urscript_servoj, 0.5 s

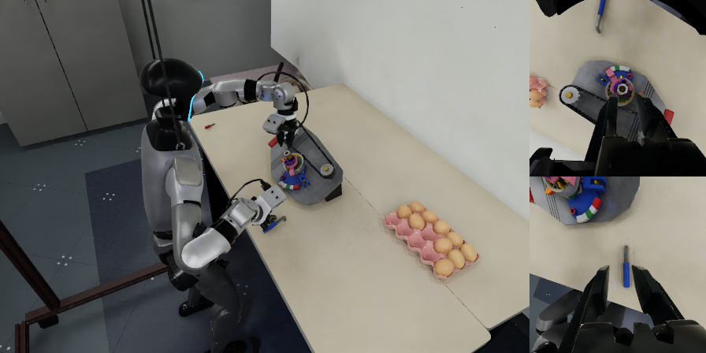R joints 11 -64 -18 -45 103 50 -27, 215 -154 69, 60 38 -70, 28 -92 -26, 30. L joints -112 29 -81 47 -22 -27 -89, 333 11 172, -7 -19 -98, -49 86 -14, 25. Camera -68 -805 863, 28 68 -67, 93 -38 0
servoj([0.1981, -1.1087, -0.3197, -0.7770, 1.7890, 0.8672, -0.4727]) # right
rq_move(161) # right
servoj([-1.9492, 0.5022, -1.4051, 0.8269, -0.3859, -0.4650, -1.5535]) # left
rq_move(179) # left

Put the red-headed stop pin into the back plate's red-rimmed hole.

rq_move(159) # right
servoj([-1.9691, 0.6527, -1.3430, 0.9397, -0.5092, -0.1008, -1.5051]) # left
rq_move(180) # left
